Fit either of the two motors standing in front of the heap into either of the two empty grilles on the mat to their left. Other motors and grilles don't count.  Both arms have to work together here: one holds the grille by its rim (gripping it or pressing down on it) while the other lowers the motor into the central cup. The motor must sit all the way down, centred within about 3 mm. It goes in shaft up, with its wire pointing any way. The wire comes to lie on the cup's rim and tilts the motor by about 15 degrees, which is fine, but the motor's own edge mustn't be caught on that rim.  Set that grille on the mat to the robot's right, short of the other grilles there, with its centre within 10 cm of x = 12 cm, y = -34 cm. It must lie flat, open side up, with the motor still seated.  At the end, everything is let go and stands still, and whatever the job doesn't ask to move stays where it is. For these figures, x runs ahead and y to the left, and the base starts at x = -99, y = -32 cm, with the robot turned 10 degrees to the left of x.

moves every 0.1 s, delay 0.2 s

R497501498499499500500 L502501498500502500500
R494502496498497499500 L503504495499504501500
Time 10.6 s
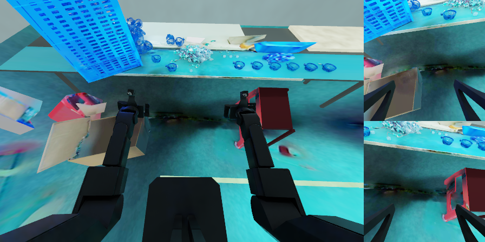C560 R576628351508551586599486499099e582607233 L441627350491551586599516501099e434606232

R487504492495494498495 L507504491500507502495
R480505487493491497495 L508504486500510503495
R473504483492488496491 L511508478499515504490
R469504480490486496494 L514509476500518504493
R465504479490484496490 L515508475500519505490
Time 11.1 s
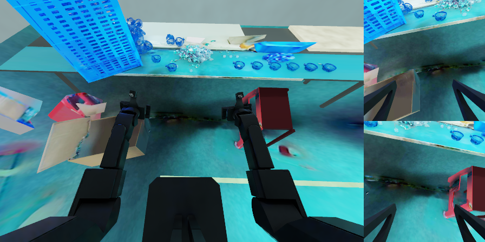C560 R569631348502558581598484509093e582607232 L445627348501550587598516489092e431605230

R465503480490484496493 L516509474499519505493
R466505479489485495490 L517508474499520505490
R465505479490485495494 L517508474500520505493
R464503480490484496490 L516508474500519505490
R465503481490484496493 L517510473499519505493
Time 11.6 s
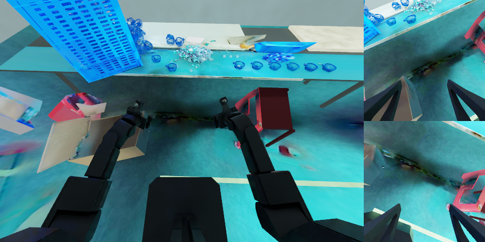C560 R550635336485576564590483541075e585606232 L456629337530549581586522454073e419601224

R466502484490484496490 L518510473499520505490
R465500485490484496494 L517510473499520505493
R464501486491485496490 L517509474499520505489
R462504483490485497493 L517508475500519505493
R460505482489485497490 L517507477501520505490
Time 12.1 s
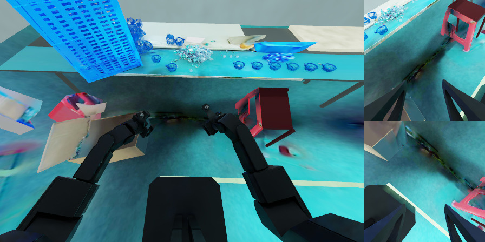C560 R534639324477588541574488567060e583606237 L467633325554552566564526428055e410595225

R464508484489485496494 L517504479501520504494
R470507487491487497493 L515503483501519505490
R475506490493490498500 L514504483501519505493
R484505493495494498500 L513503484501516504492
R489503496496496498500e500497513 L508504488501513504500
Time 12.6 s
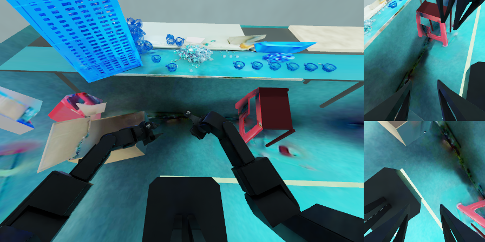C560 R518641316474594521557498582047e578606244 L477636314569554547537529412040e404592229

R494501499498497499500e505496512 L505503491501509503500
R501501503 L502501496501506502500
R507503503 L498501499501503502500
R505503502 L496501501
R503501502 L495501501
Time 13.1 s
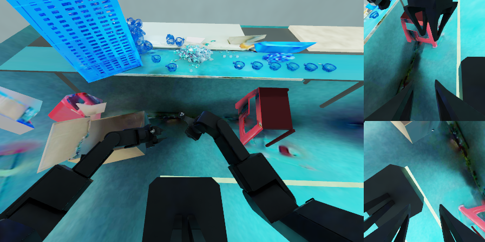C560 R514642314474595515552501585046e577605247 L483636309575555535521530407034e403590233

R503501502 L495501501
R502501501 L495501501
R502501501 L495501501
R502501501 L495501501
R502501501 L495501501
R502501501 L497500501
R502501501
R502501501
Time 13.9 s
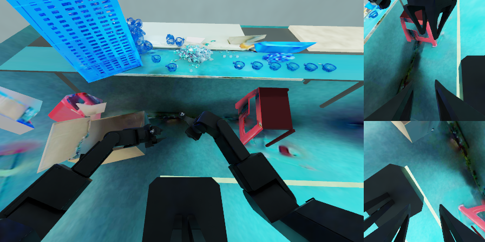C560 R514642314474595515552501585046e577605248 L481637309575556535521531407034e402589234

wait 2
B505500499
B510500499
B515500500
B518499500
B520499500
B520499500
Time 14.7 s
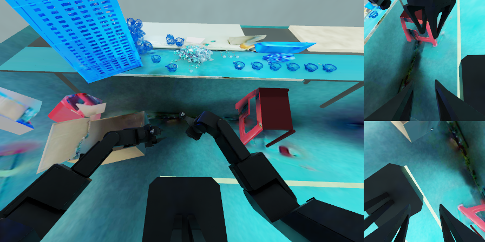C560 R514642314474595515552501585046e578605248 L481637309575557535520531407034e402589234

B521499500
B521499500
B521498500
B521498500
B520498500
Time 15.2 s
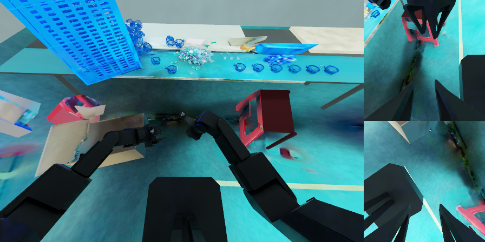C560 R514642314474595515552501585046e578605248 L481637309575557535520531407034e402589234

B520498500
B520498500
B520498500
B521498500
B521498500
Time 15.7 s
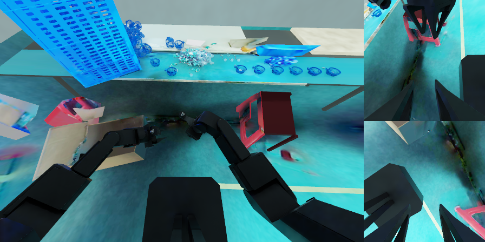C560 R514642314474595515552501585046e578605248 L481637309575557535520531407034e402589234

B521498500
B521498500
B520498500
B520498500
B520499500
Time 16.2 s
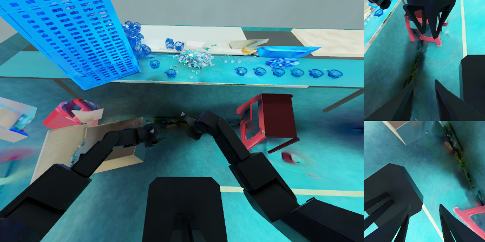C560 R514642314474595515552501585046e578605248 L481637309575557535520531407034e402589234

B520499500
B520498500
B521498500
B521498500
B521498500
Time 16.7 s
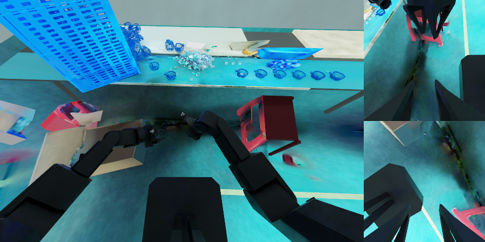C560 R514642314474595515552501585046e578605248 L481637309575557535520531407034e402589234

B521498500
B520498500
B520498500
B520498500
B520498500
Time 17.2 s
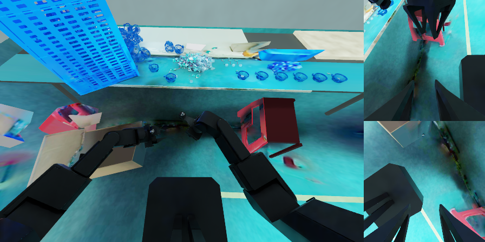C560 R514642314474595515552501585046e578605248 L481637309575557535520531407034e402589234

B521498500
B521498500
B521499500
B521499500
B520498500
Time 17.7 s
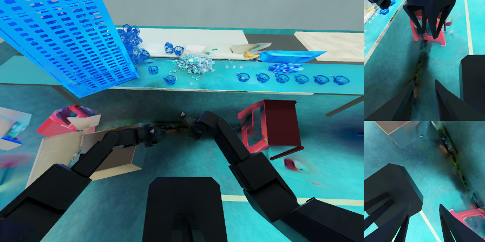C560 R514642314474595515552501585046e578605248 L481637309575557535520531407034e402589234

B520498500
B520498500
B520498500
B520498500
B521498500
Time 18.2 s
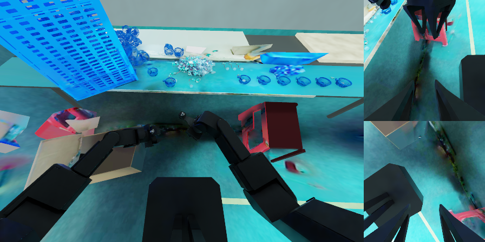C560 R514642314474595515552501585046e578605248 L481637309575557535520531407034e402589234

B521498500
B521498500
B521498500
B520498500
B520498500
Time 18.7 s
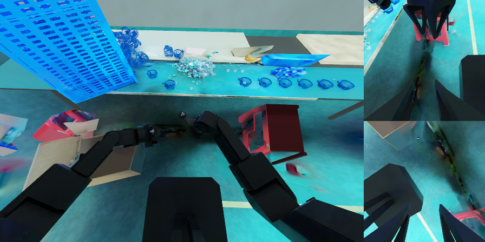C560 R514642314474595515552501585046e578605248 L481637309575557535520531407034e402589234

B520499500
B520499500
B520498500
B521498500
B521498500
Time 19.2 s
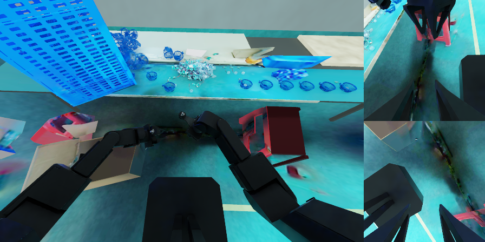C560 R514642314474595515552501585046e578605248 L481637309575557535520531407034e402589234

B521498500
B521498500
B520498500
B520498500
B520498500
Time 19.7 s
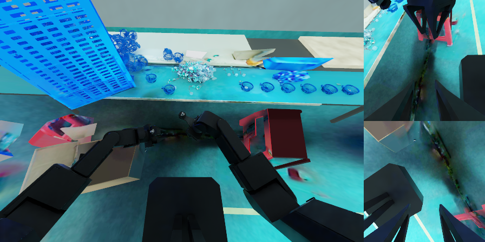C560 R514642314474595515552501585046e578605248 L481637309575557535520531407034e402589234

B520498500
B520498500
B521498500
B521498500
B521499500
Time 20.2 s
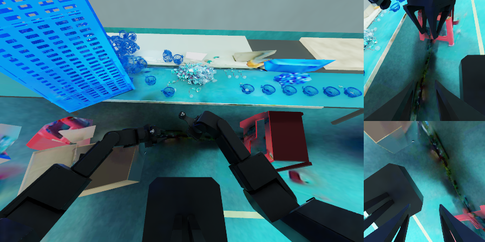C560 R514642314474595515552501585046e578605248 L481637309575557535520531407034e402589234

B521499500
B520499500
B520498500
B520498500
B520498500
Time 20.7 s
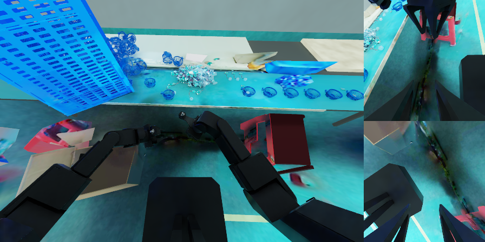C560 R514642314474595515552501585046e578605248 L481637309575557535520531407034e402589234

B520498500
B521498500
B521498500
B521498500
B521498500
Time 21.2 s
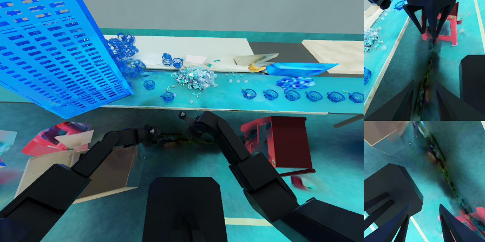C560 R514642314474595515552501585046e578605248 L481637309575557535520531407034e402589234

B520498500
B520498500
B520498500
B520498500
B520498500
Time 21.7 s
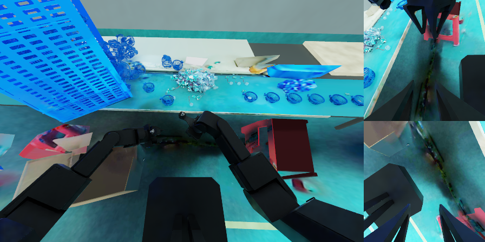C560 R514642314474595515552501585046e578605248 L481637309575557535520531407034e402589234

B521498500
B521498500
B521498500
B521498500
B520498500
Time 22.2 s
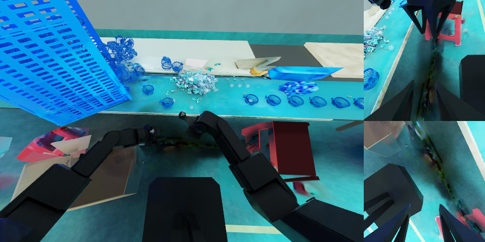C560 R514642314474595515552501585046e578605248 L481637309575557535520531407034e402589234

B520498500
B520498500
B520499500
B520499500
B521499500
